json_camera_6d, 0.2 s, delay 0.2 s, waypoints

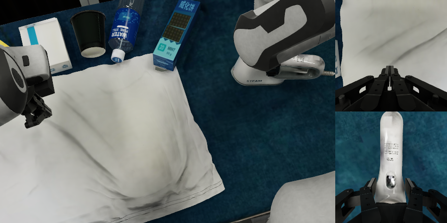R 239 -118 897, 17 42 89, -12 91 -41, 50. L -264 -1 832, 16 36 92, 28 88 -39, 1. Camera 849, 0 -40 -92
{"right": {"position": [0.239, -0.118, 0.897], "rotation": [0.978, 0.037, -0.206, -0.120, 0.906, -0.405], "gripper": 0.050}, "left": {"position": [-0.264, -0.001, 0.832], "rotation": [0.947, -0.319, -0.044, 0.278, 0.878, -0.389], "gripper": 0.001}}

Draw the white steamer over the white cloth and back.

{"right": {"position": [0.238, -0.131, 0.860], "rotation": [0.979, 0.033, -0.199, -0.113, 0.908, -0.404], "gripper": 0.010}, "left": {"position": [-0.265, -0.001, 0.831], "rotation": [0.949, -0.311, -0.040, 0.273, 0.881, -0.387], "gripper": 0.000}}
